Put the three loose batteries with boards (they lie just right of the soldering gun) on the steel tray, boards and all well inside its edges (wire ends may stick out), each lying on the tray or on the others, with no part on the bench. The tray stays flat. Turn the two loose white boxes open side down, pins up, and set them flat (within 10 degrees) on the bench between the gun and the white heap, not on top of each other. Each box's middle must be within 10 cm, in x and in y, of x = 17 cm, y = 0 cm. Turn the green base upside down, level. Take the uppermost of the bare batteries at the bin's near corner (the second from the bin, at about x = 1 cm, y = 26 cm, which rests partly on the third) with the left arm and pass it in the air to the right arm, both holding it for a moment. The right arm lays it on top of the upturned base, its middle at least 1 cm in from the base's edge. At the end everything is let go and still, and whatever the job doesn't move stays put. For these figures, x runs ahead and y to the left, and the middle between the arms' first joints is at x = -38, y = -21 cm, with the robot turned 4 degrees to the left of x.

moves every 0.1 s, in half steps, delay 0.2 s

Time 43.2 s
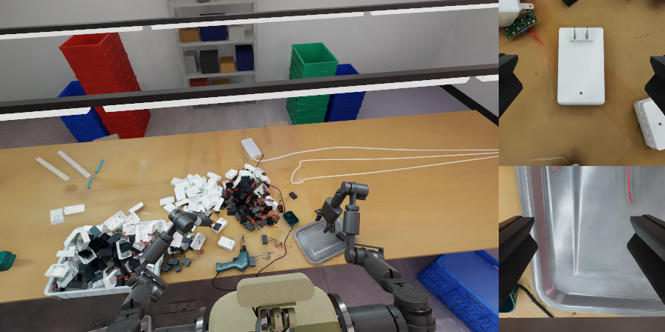C546 R586791415488599502539507408061e599739352 L446786422534584541576501435076e385737329

R299508474491528515500e373468464
R311496466492524512500e384464459
R330488461494520511500e402462459
R363486461495514509500e423466463
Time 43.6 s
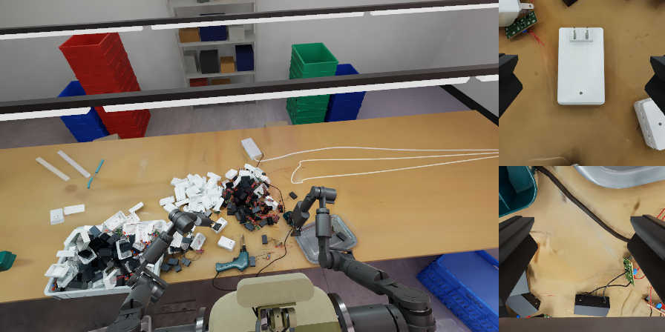C546 R540795411477597500512503401061e571734345 L446786422534584541576501435076e385737329

R399486467494510507500e445470472
R440490479497506503500e458474480
R480496494e464478484
R497500499e464478484
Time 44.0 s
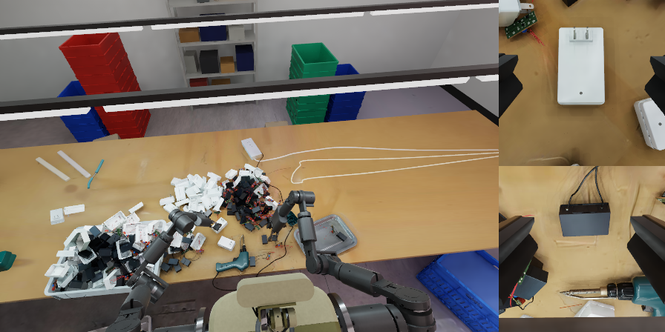C546 R518792404471596499503500400061e560730341 L446786422534584541576501435076e385737329

Re465476485
Re465476485
Re465476485
R494528501500496500500e504504500
R483582501500492500500e510514498
R483594497500492500500e510516498
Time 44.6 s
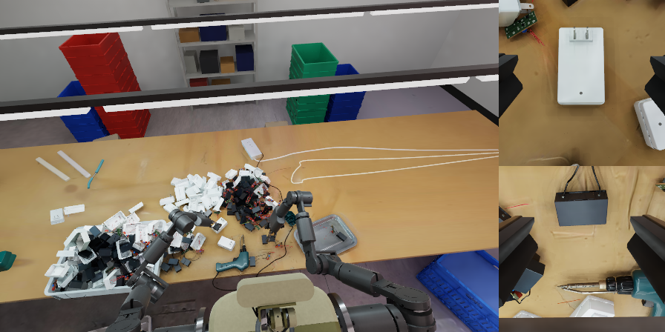C546 R516794404471596499504500400061e560730340 L446786422534584541576501435076e385737329

R492548497e506508499
R499508498
R500500500
hold
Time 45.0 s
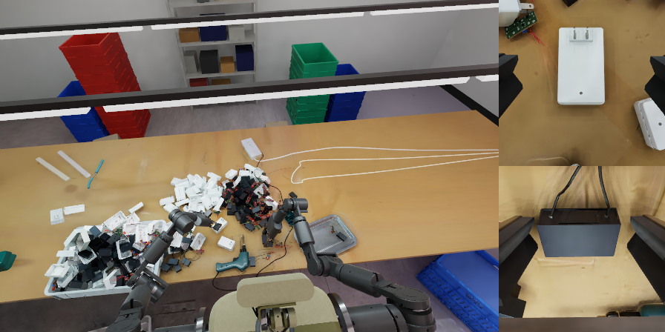C546 R514806403472596498508500400061e562732340 L446786422534584541576501435076e385737329

hold
hold
R500500500500500500460
R500498500500500500460
R500500500500500500460
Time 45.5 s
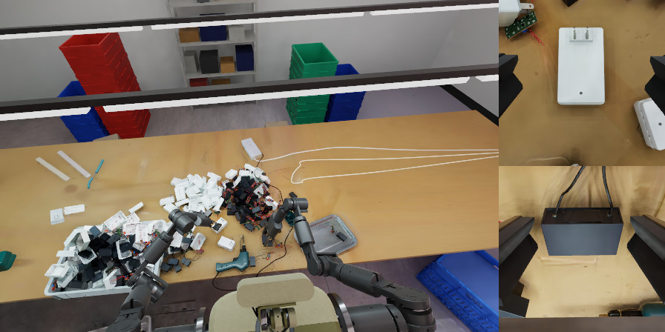C546 R514806404471596498507500400055e562732340 L446786422534584541576501435076e385737329

R500500500500500500460
R500500500500500500460
R500500500500500500460
R500482500
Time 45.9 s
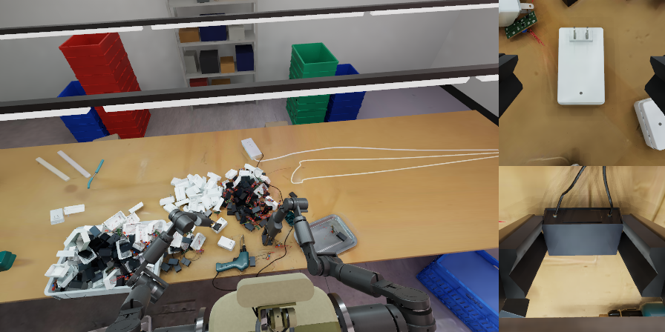C546 R514806404471596498507500400047e562732340 L446786422534584541576501435076e385737329

R500462500
R501436502
R500418500e520480528
R498430501e528486531
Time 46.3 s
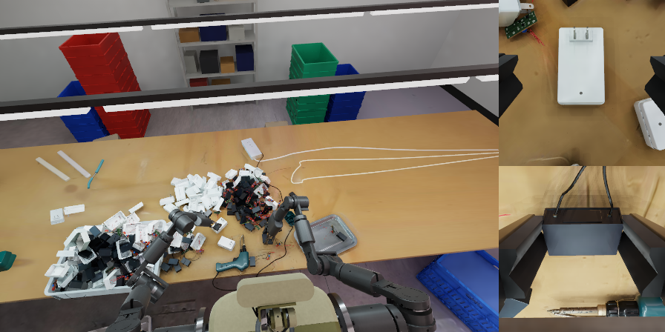C546 R514800404472596498508500400047e562731341 L446786422534584541576501435076e385737329

R501452502498498501490
R502476504
R499492503
hold
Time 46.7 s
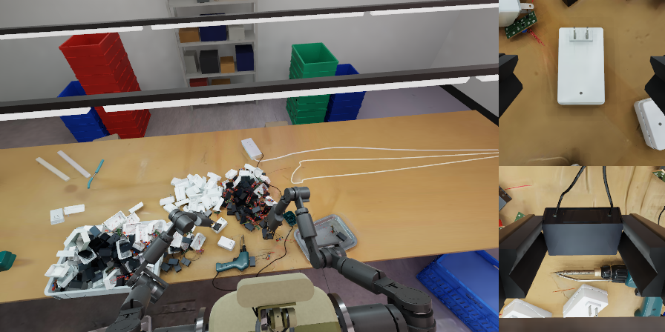C546 R514787404471596497508500400047e564728345 L446786422534584541576501435076e385737329

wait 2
R516506501e509510500
R561518507498496501490e534526506
R615530511495492503490e563542513
R660536508495492504490e590556514
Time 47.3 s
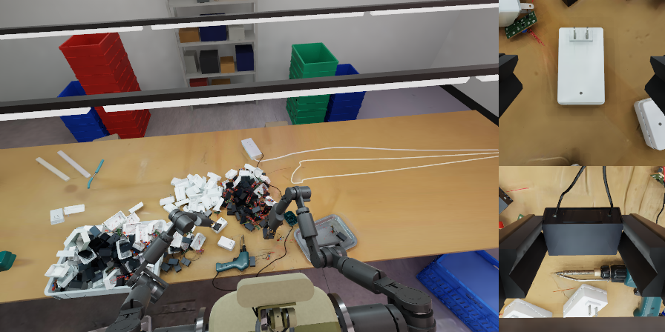C546 R517788404471596496509499400047e567729346 L446786422534584541576501435076e385737329

R693538499497490503490e612564508
R705532487500486500490e622560501
R700518476504484498490e621550495
R677508469505484496490e610538489
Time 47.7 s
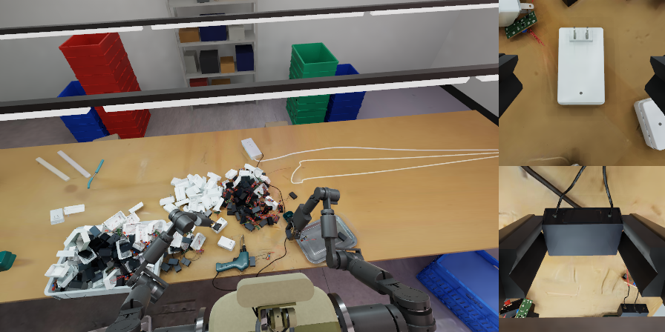C546 R552795405469595492518497402047e585740348 L446786422534584541576501435076e385737329

R633502470505486496490e585524489
R581500480503492497490e554512493
R532500492e522502499
R506500499
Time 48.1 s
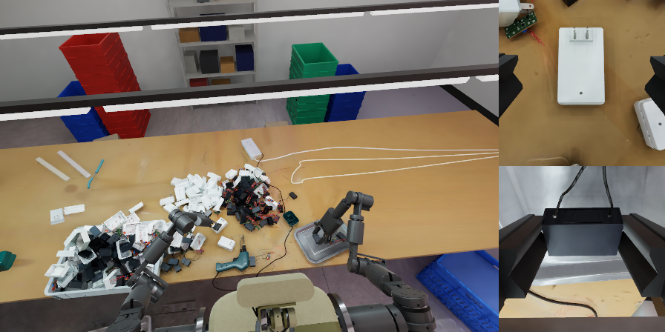C546 R587796399473596492529500404047e606748346 L446786422534584541576501435076e385737329

hold
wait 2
R500512500
R500524500
R499526498
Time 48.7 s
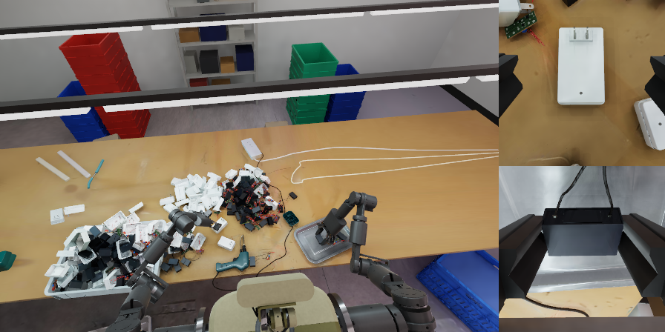C546 R588797399473596492530500405047e608748345 L446786422534584541576501435076e385737329

R499528498498498501490
R500528500
R500520500
R500514500
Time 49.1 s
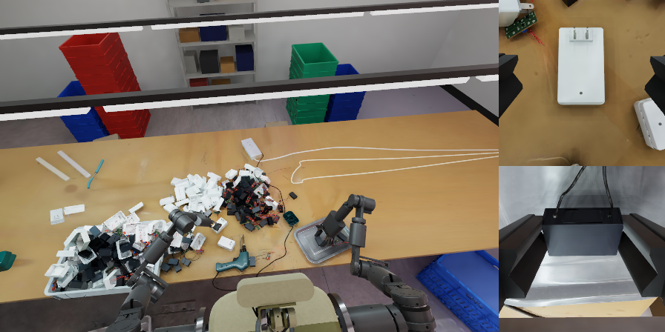C546 R588803399472596491531500405047e608750344 L446786422534584541576501435076e385737329

R500506500500500500516
R500500500500500500516
R500500500500500500515
R500500500500500500507
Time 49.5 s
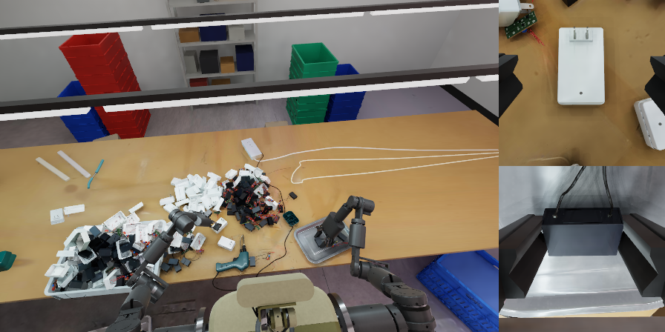C546 R588805399473596491530500405051e608750343 L446786422534584541576501435076e385737329

hold
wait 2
R500486500
R500470500
R501446502
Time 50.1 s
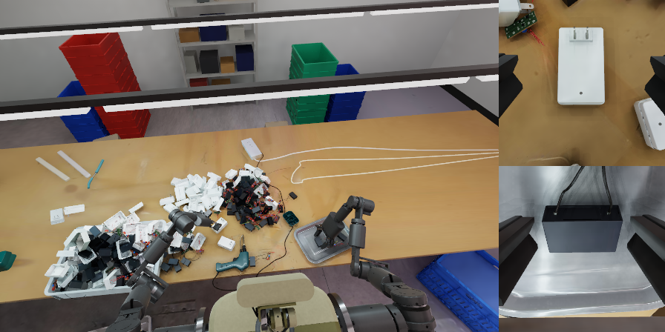C546 R588804398472596490531499405061e608750344 L446786422534584541576501435076e385737329

R500430500
R498424501
R499424503
R501442502
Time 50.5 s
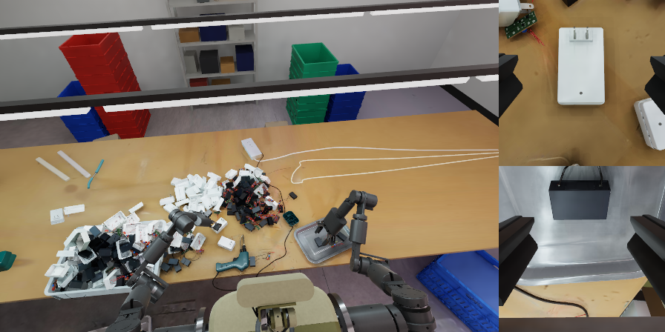C546 R587790398472596490531499405061e608746348 L446786422534584541576501435076e385737329

R501460502
R501480502
R500496500
hold
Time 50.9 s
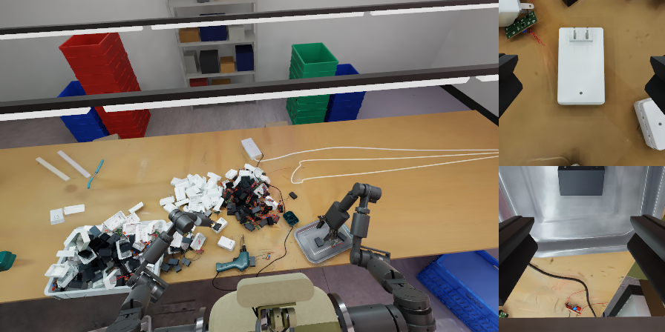C546 R587781399472595491531500405061e608741352 L446786422534584541576501435076e385737329

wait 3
R488508499499502498500e490502498
R452528491496506495500e462510489
R402552479490510493500e427518476
R359566466490512492500e398520461
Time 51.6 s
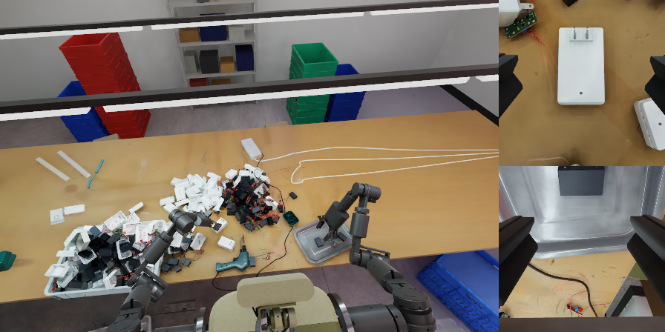C546 R583784398474596490528498404061e602742350 L446786422534584541576501435076e385737329

R325564455493512490500e376516447
R307554444498512490500e369508435
R294532436502514495500e366494425
R294508434506514499500e374482422
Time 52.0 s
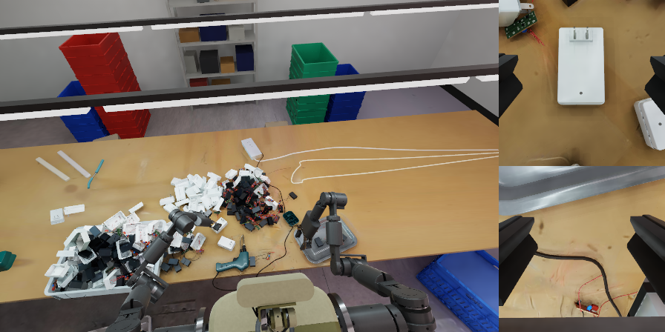C546 R554795391479597487518491402061e584745342 L446786422534584541576501435076e385737329

R311486439509512500500e391470425
R337466447511510504500e410466433
R378462464511508506500e423466438
R429474480509504505500e424468436
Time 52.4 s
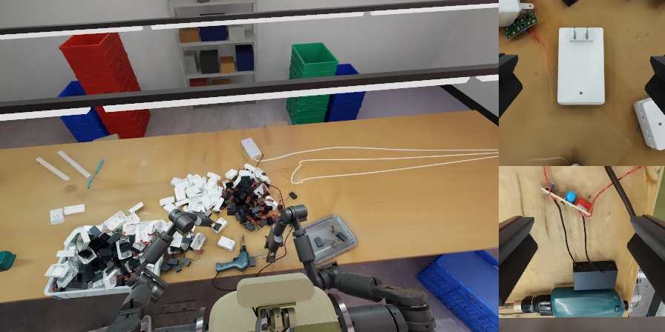C546 R512796377479598494506495400061e562742329 L446786422534584541576501435076e385737329

R474490492e423474432
R495500498e424476429
R500500500e422476430
Re422476430
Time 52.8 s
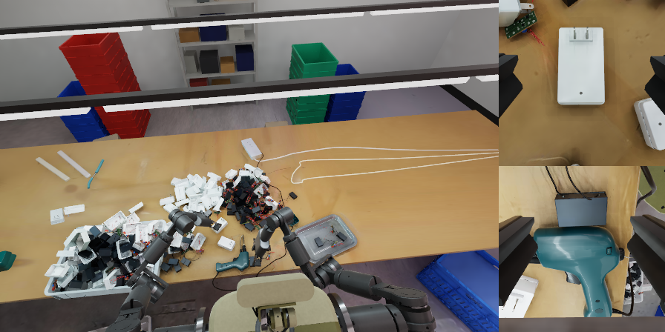C546 R499792373477597499503500400061e562741329 L446786422534584541576501435076e385737329

Re422476430
R495530503500496500500e504504498
R487584501500492500500e510518489
R489594496499494498500e510520484
R496548495e505510491
R499510498
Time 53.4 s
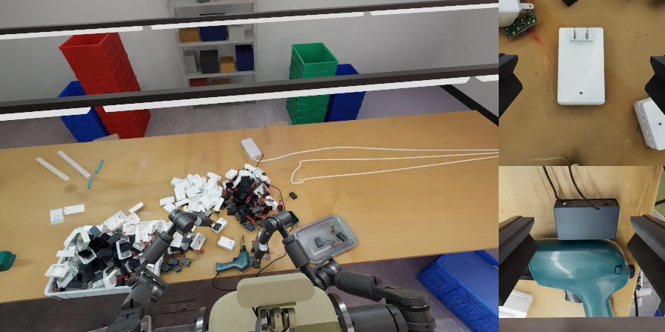C546 R498803374477597499506500400061e563743328 L446786422534584541576501435076e385737329

hold
hold
hold
R500500500501500502460
R500500500500500500460
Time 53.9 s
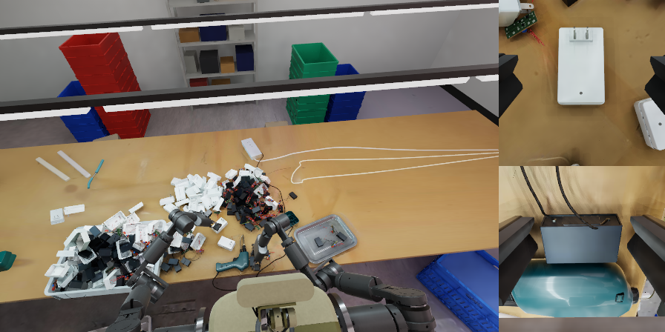C546 R498807373478597498506499400061e563744327 L446786422534584541576501435076e385737329

R500500500500500500460
R499498503500500500460
R500502500500500500460
R500500500500500500460
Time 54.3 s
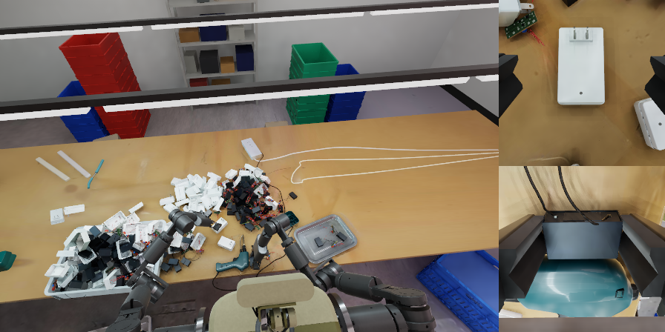C546 R497806373477597498506500400047e563744327 L446786422534584541576501435076e385737329

R502484499
R501466502
R498440501e511482533
R498420501e514474544
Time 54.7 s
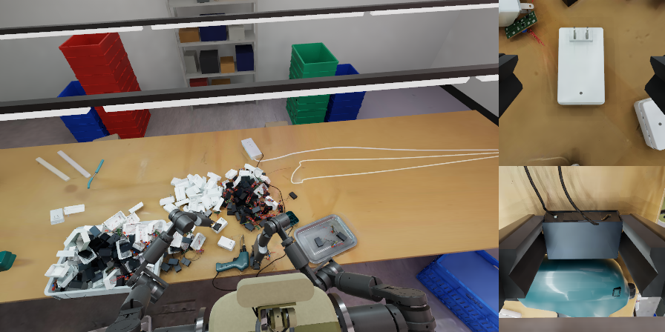C546 R498804373478598498507500400047e563742329 L446786422534584541576501435076e385737329

R502414504501498502490
R501416502
R500438500
R498456501e514476535
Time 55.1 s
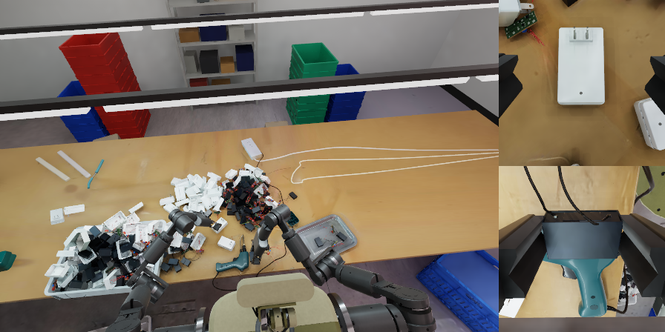C546 R498788373478597498507500400047e564738335 L446786422534584541576501435076e385737329

R500478500e520486530
R502494504
hold
hold
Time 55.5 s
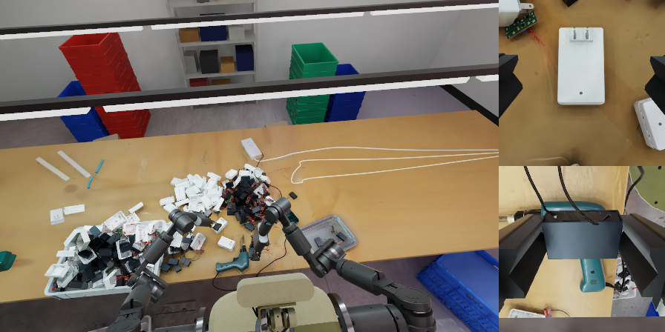C546 R497780374476597498507500400047e565733340 L446786422534584541576501435076e385737329

hold
R511502506500498500490e506502504
R538512520499494498490e521508512
R572522537497492497490e540514521
R604528554494490496490e560518530
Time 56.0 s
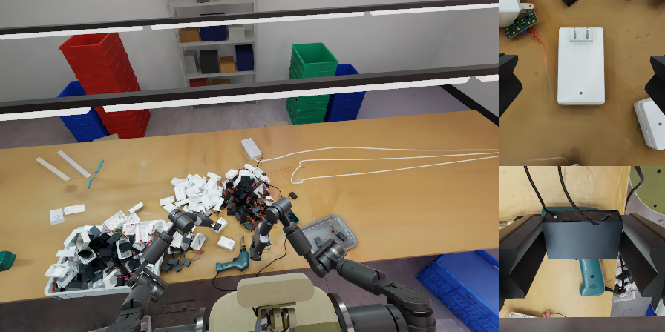C546 R501781375477597497510499400047e568734341 L446786422534584541576501435076e385737329

R630528562495486498490e575518534
R651524565497484499490e588518532
R662518564497486499490e596514531
R666510560500486500490e601508528
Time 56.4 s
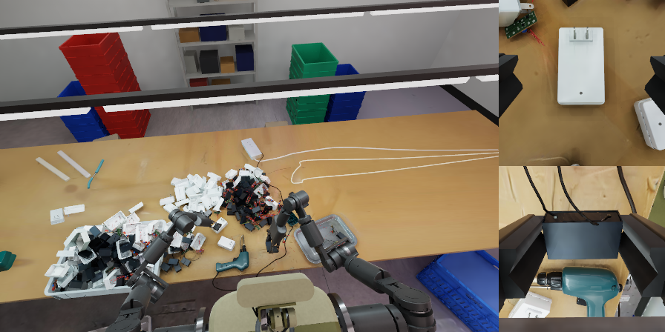C546 R523786386479598492519497402047e580737346 L446786422534584541576501435076e385737329

R665500552503486501490e599506523
R652492543503488501490e592500517
R627488532503488503490e578496512
R596488522503492503490e558496506
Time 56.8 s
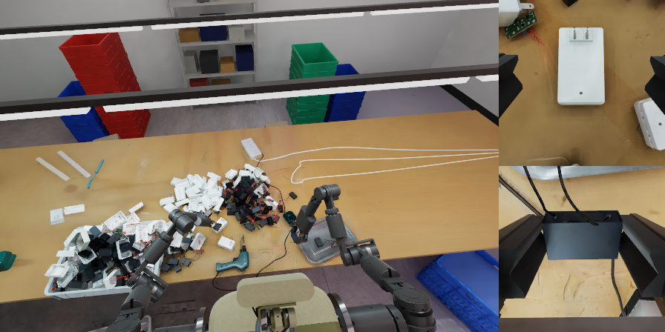C546 R558787398480597490532497405047e599739352 L446786422534584541576501435076e385737329

R559490513e535496504
R522496505e514498502
hold
hold
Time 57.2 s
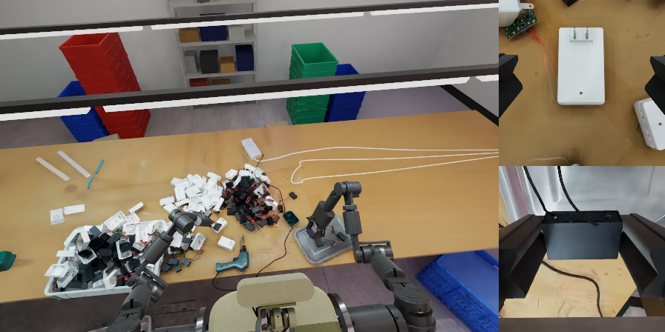C546 R575785402479597491536500407047e611738353 L446786422534584541576501435076e385737329

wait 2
R500512500502498499490
R500524500
R499528498
R500528500
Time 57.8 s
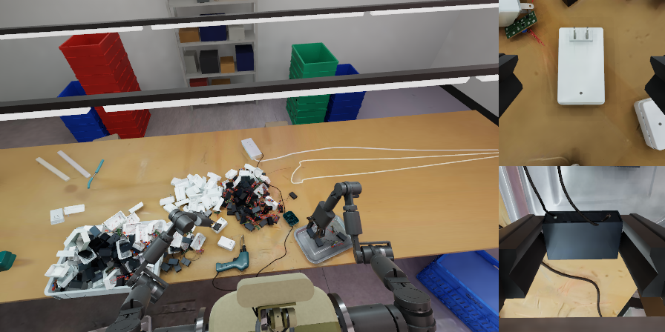C546 R575787402479597492537500407047e611739353 L446786422534584541576501435076e385737329

R500530500
R500528500
R500518500
R500520500
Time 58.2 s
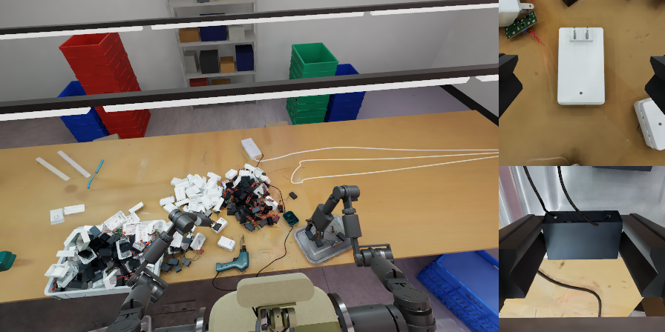C546 R575792402478597492537501407047e611742351 L446786422534584541576501435076e385737329

R500526500
R502530499
R500528500
R499528498
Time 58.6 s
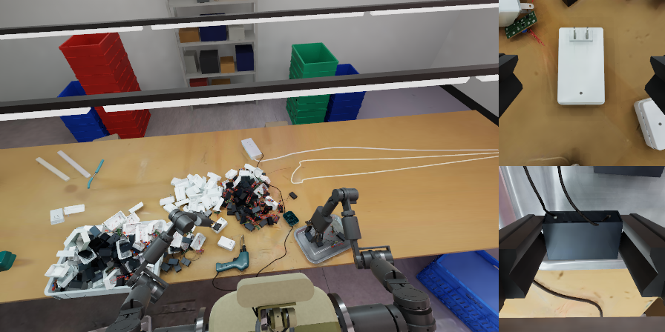C546 R575798402478597492537501407047e611744349 L446786422534584541576501435076e385737329

R499528498
R500520500
R500512500
R502512499
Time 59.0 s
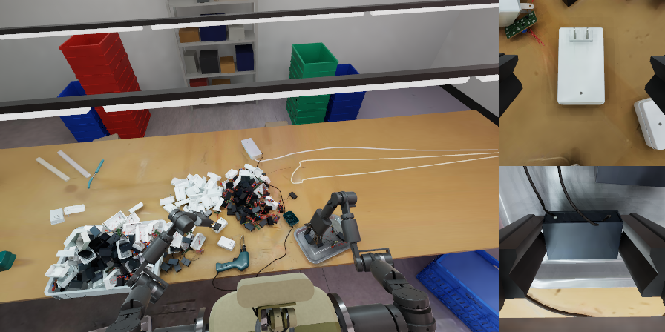C546 R575803402479597492537501407047e612746347 L446786422534584541576501435076e385737329

R500508500500498500516
R500502500500500500516
R500500500500500500515
R500500500500500500507
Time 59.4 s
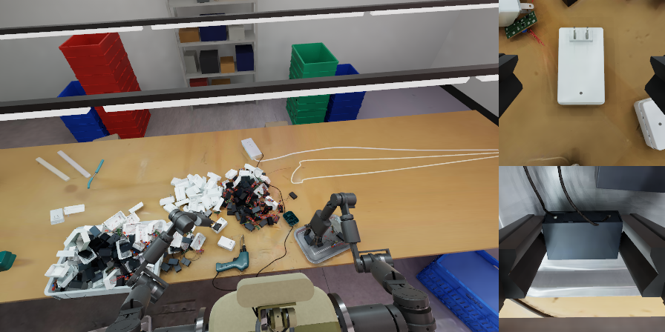C546 R575805402479597492537500407054e612746347 L446786422534584541576501435076e385737329

hold
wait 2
R500488500
R500474500
R500458500500500500509
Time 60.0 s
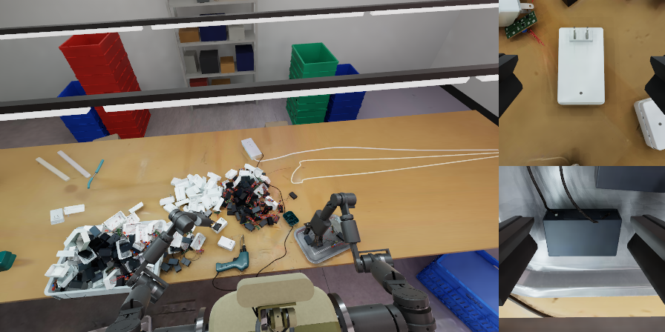C546 R575805402479597492537500407061e612746347 L446786422534584541576501435076e385737329

R500446500500500500509
R500454500500500500515
R500466500500500500511
R498484501500500500508
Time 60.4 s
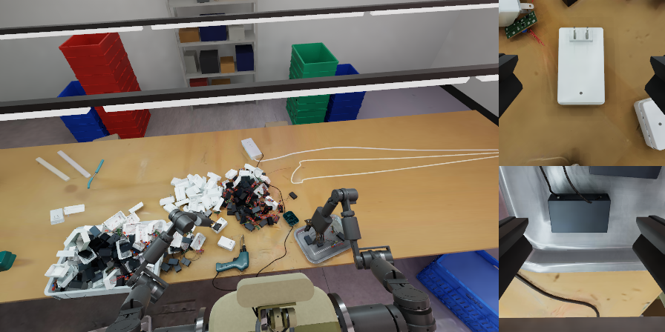C546 R575796402479597491538500407068e611743349 L446786422534584541576501435076e385737329

R499496503
hold
hold
R498500501500498500500e500500500
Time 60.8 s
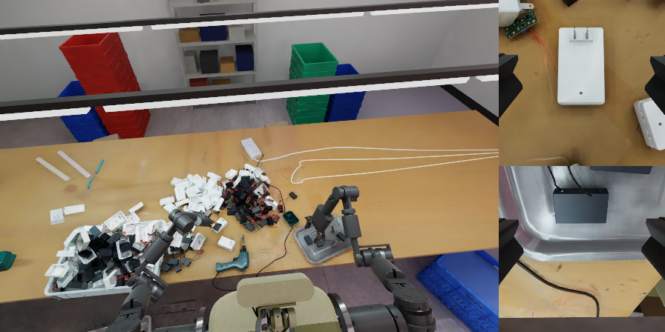C546 R575793402479597492538500407076e611742351 L446786422534584541576501435076e385737329

R495500504503492501500e498498501
R490500511507484501500e497496503
R486500517509478500500e494492507
R481498522509472500500e492488510
R477498526512466501500e490484511
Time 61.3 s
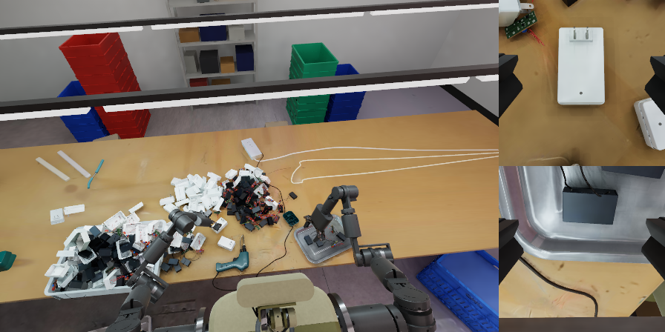C546 R574793404479598493545503411076e611741351 L446786422534584541576501435076e385737329

R476498529513460500500e488484512
R475500531513456500500e486482513
R471498533515454500500e486480513
R470496536517452499500e486480513
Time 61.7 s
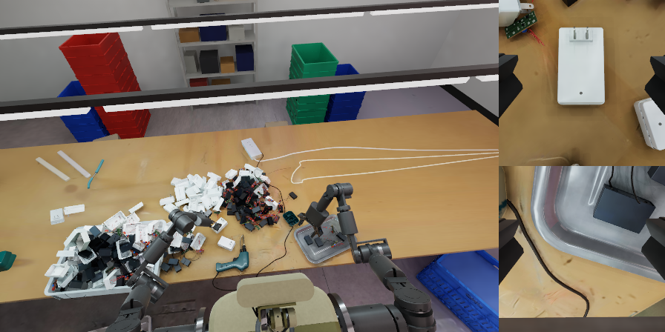C546 R569792409480598496568511428076e609738354 L446786422534584541576501435076e385737329

R471496538519450498500e487478515
R473498537518448496500e487476515
R473498537517446494500e484474514
R475496538517448494500e484474514
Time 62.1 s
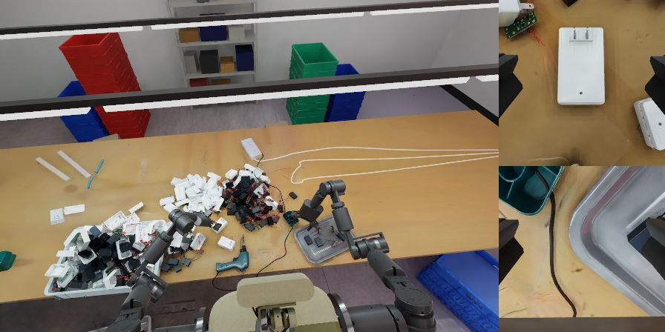C546 R563792417482598502590518461076e606733357 L446786422534584541576501435076e385737329

R477494537516450492500e486474513
R479496536516450492500e486474513
R481494535516452492500e489478509
R486494531516456491500e489478509
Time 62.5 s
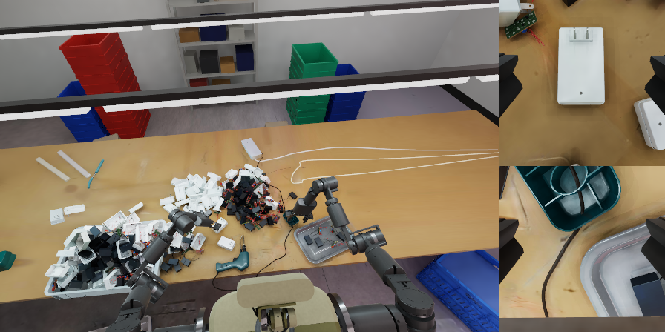C546 R557791426485598509599515508076e602727360 L446786422534584541576501435076e385737329

R487494530514462492500e488480508
R490496527511466491500e490480507
R492496521509470491500e492482506
R493496519508476494500e494488505
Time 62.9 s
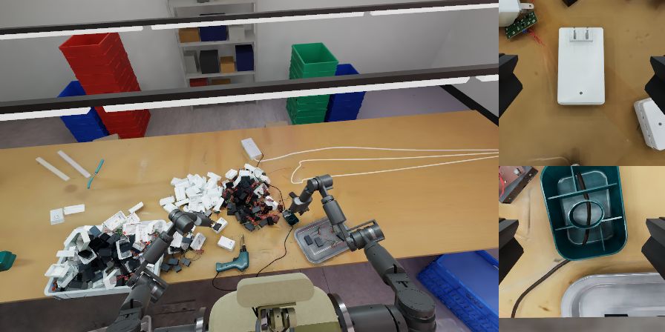C546 R554791432487598514593507536076e601724361 L446786422534584541576501435076e385737329

R496498515505484496500e495492503
R497498508503492497500e496494502
Re502500499
hold
